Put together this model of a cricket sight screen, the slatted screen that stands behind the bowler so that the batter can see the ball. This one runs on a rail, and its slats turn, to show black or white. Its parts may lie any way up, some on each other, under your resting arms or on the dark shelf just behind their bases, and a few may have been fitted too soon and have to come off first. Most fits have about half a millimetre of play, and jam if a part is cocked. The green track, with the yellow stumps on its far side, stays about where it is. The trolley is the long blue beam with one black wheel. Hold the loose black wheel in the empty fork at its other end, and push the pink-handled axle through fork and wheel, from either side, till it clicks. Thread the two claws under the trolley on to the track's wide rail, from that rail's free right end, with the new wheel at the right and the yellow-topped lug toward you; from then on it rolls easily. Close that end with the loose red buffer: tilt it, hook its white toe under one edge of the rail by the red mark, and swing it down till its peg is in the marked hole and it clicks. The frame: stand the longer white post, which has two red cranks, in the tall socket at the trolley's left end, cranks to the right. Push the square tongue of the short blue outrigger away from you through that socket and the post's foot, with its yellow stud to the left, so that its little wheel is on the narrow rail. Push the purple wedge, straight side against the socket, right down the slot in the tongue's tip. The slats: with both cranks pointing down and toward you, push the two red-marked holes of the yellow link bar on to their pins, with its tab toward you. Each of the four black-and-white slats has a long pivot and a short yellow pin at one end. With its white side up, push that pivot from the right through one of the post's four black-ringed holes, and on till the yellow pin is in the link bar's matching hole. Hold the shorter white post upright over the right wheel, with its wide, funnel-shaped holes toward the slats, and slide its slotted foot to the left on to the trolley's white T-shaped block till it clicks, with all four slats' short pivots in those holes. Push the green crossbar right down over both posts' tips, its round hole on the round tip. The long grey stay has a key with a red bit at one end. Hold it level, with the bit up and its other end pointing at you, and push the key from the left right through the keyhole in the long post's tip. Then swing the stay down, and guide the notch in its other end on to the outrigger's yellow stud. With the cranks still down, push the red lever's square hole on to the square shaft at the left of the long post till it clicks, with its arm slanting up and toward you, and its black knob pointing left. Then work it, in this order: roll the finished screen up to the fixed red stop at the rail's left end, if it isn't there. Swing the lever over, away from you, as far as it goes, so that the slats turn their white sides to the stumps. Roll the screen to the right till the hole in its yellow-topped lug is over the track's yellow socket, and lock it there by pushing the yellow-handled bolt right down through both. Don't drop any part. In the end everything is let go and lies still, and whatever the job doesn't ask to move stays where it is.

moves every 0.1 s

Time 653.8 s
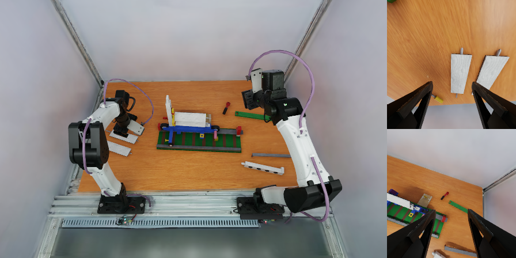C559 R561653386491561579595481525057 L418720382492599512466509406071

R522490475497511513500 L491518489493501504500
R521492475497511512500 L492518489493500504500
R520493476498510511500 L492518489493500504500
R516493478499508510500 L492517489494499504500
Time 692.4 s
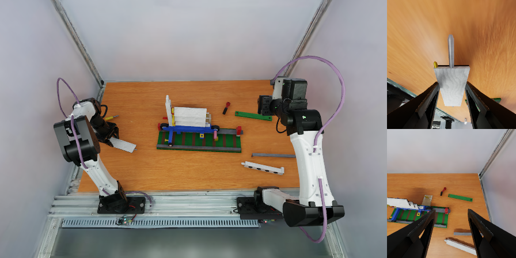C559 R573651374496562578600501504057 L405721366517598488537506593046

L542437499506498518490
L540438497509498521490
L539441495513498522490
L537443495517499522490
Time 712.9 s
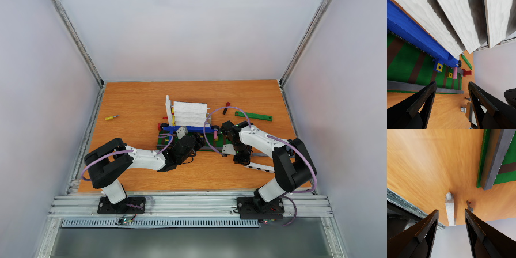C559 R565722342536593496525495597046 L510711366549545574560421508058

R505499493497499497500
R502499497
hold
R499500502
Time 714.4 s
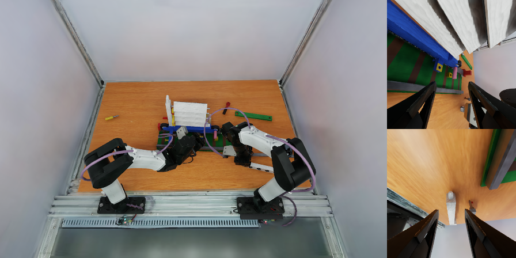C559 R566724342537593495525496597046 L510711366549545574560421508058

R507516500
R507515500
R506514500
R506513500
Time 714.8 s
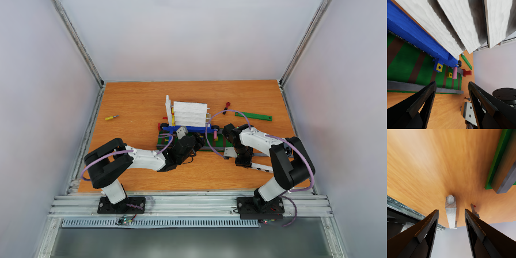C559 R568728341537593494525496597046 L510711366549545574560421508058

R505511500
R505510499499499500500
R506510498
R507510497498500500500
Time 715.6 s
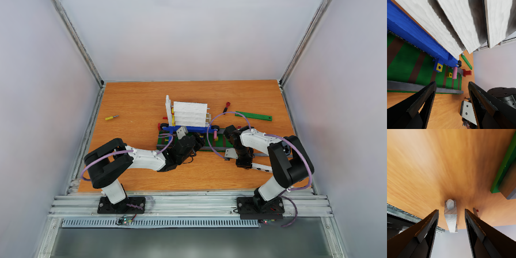C559 R569731341537593493526497597046 L510711366549545574560421508058

R503503498
R503503498
R503503498
R502502499
hold
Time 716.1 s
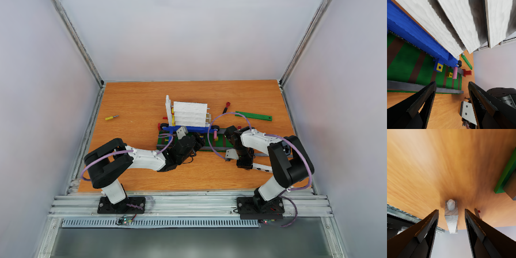C559 R570731341537593493525498597046 L510711366549545574560421508058

hold
R500500500500500500464
R500500499500500500464
R500500499500500500476
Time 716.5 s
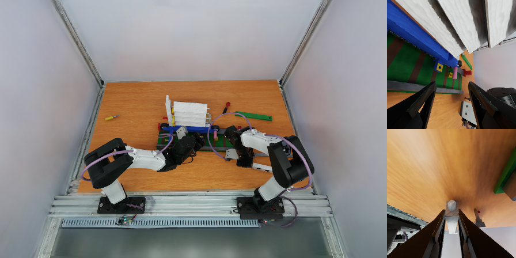C559 R570731341537593493525498597020 L510711366549545574560421508058

R500500499500500500491
R500500499500500500491
R500500500500500500491
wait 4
R501491497499500499490
R502483495497500499490
R502475494
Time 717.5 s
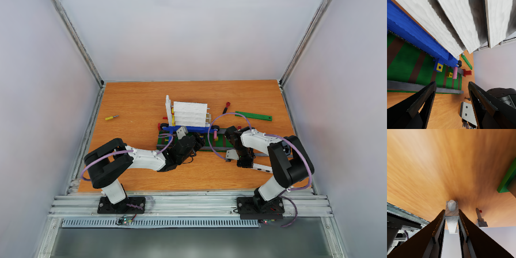C559 R570731340537592492524499597020 L510711366549545574560421508058

R501467496499501499490
R496458508505503500490
R493453517510505501490
R489452526516508502490
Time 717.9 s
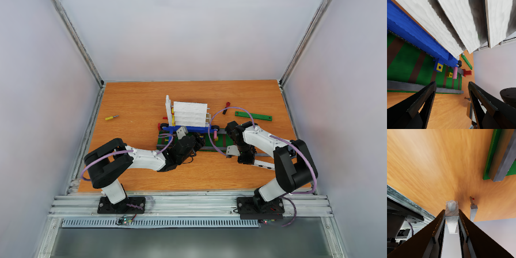C559 R569722342536593494526496596020 L510711366549545574560421508058

R487452531521510503490
R487456532523511503490
R487459533525512504490
R487462533526513505490
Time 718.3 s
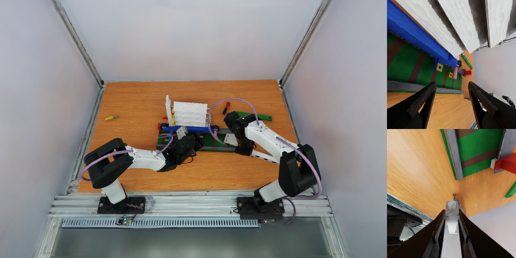C559 R565712351532594508535480591020 L510711366549545574560421508058

R486463534527514506490
R484462536528514507490
R482461538530515509490
R482460538530515510490
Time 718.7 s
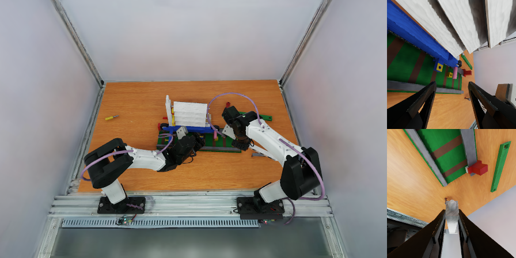C559 R562706357530593521545467583020 L510711366549545574560421508058

R482459538531515512490
R482457538531515513490
R481456538531515514490
R480454538531515515490
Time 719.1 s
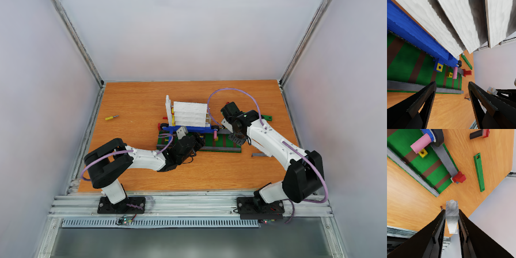C559 R557699364525589537558455568020 L510711366549545574560421508058

R480453537531515516490
R480451536531515517490
R480450535532515518490
R480448534532515519490
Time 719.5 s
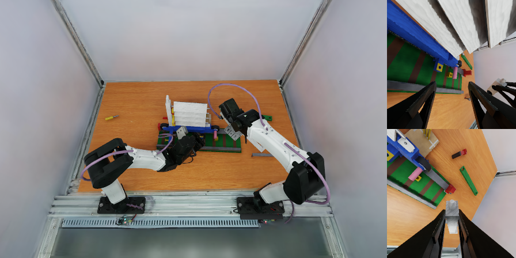C559 R553693371521583551570451551020 L510711366549545574560421508058

R480446533532515520490
R480444531531515521490
R480443530531515523490
R480442529531514524490
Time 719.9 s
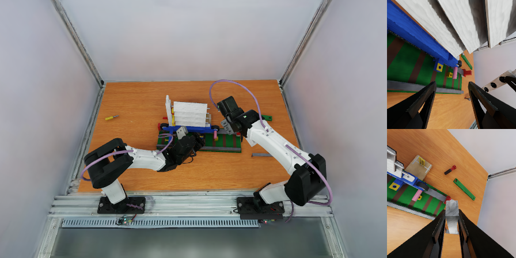C559 R548686377517575564581453534020 L510711366549545574560421508058

R481441527531514525490
R481441526531514525490
R481440524531513526490
R481441522531513527490
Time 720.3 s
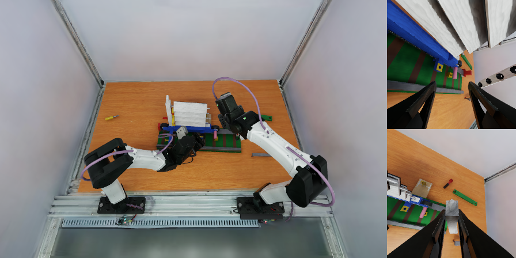C559 R543679382512565575591462518020 L510711366549545574560421508058

R482442520530513528490
R482446518530513529490
R483451515528512529490
R484461512526511528490
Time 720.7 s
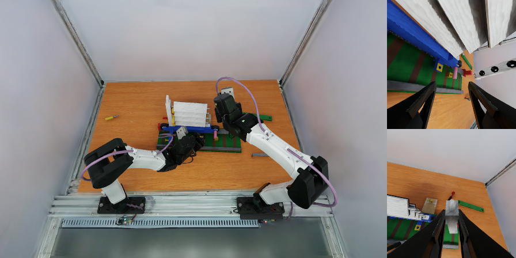C559 R538672386508552585598478504020 L510711366549545574560421508058

R485468509524510527490
R487480505521508523490
R489487502517507519490
R491489501515506515490
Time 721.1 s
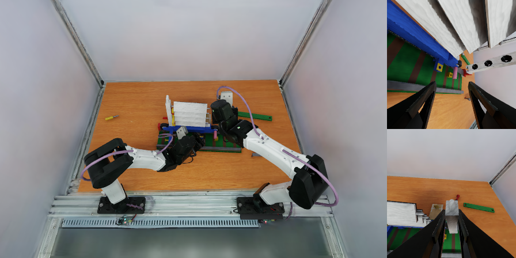C559 R535675386506546589599489498020 L510711366549545574560421508058

R490485502513505513490
R489482503512504511490
R488482504511504510490
R491484504509503509490
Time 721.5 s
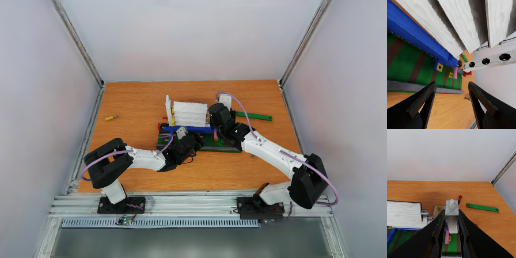C559 R532676385505542591600495497020 L510711366549545574560421508058

R491488504508503507490
R492490504507503506490
R490490504507502506490
R489491503506502506490
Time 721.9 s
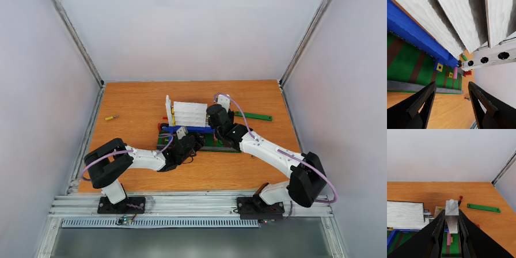C559 R531677386506541591600495496020 L510711366549545574560421508058

R489493503505501506490
R490493503505501506490
R491493503505501506490
R492492503504501507490
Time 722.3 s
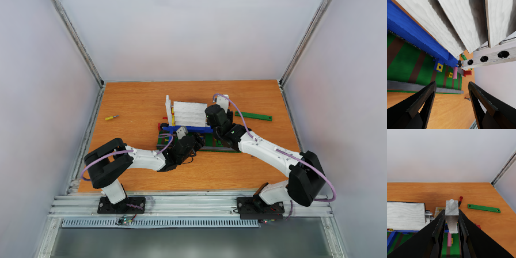C559 R530677386507539592600494495020 L510711366549545574560421508058

R492493502504501506490
R492492502504500506490
R492492502504500506490
R493492502504500506490
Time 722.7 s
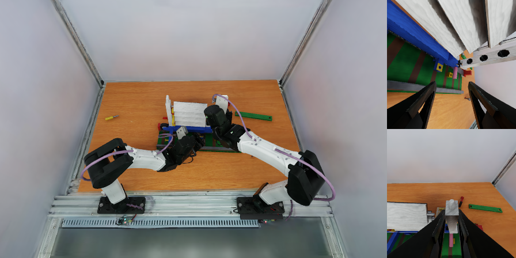C559 R529677386506539592600496495020 L510711366549545574560421508058

R496492502503500505490
R498493502503500503490
R500495501
R500496501
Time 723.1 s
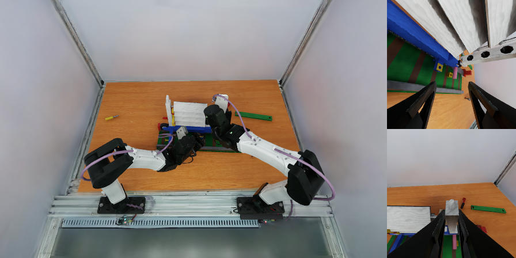C559 R528676386505537593600500494020 L510711366549545574560421508058

R501498500
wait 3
R500500499
R500501499499501499490
R499501499
R498502499
R497502499
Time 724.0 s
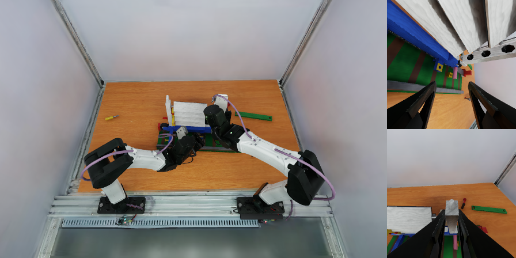C559 R528675386505536593600501495020 L510711366549545574560421508058

R496502500
R498502500
R499502501
hold
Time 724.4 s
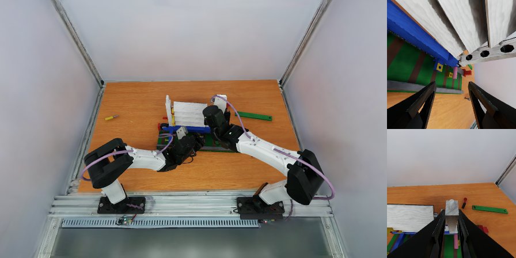C559 R527676386504537593600500496020 L510711366549545574560421508058

hold
hold
hold
R500497501
R500495501
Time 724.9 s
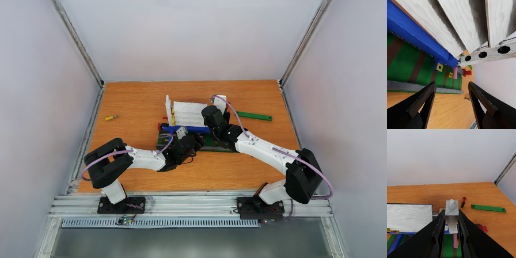C559 R527677386506538592600499494020 L510711366549545574560421508058

R500496501
R500497501
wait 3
R499501501
R499501501499500500490
R500502502499501500490
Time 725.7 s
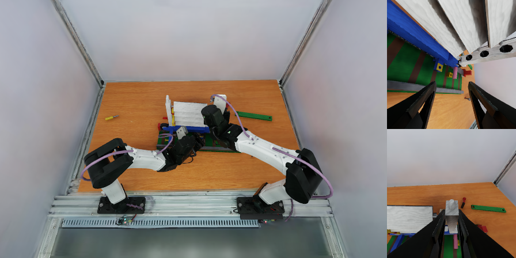C559 R527676386506537593600499493020 L510711366549545574560421508058

R500502503
R500502504498502500490
R500502504
R501501503
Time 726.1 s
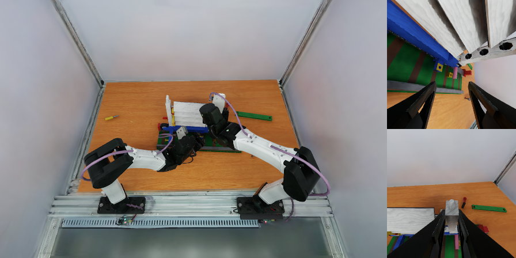C559 R526676387507538592600500493020 L510711366549545574560421508058

R503502501
R504502500
R504502501
R503501501
